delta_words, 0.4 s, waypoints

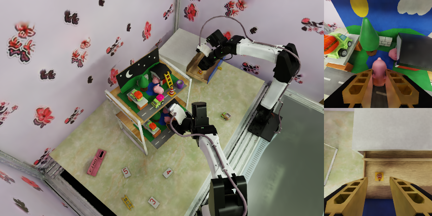R 222 868 812, -44 85 28, 53 0 85, 43. L 37 839 438, -67 58 47, 57 -1 82, 21. Camera 1024, 0 86 52, 100 0 0

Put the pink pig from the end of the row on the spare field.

R right 0 L right 1 down 4 away 4 cw 1 close 6
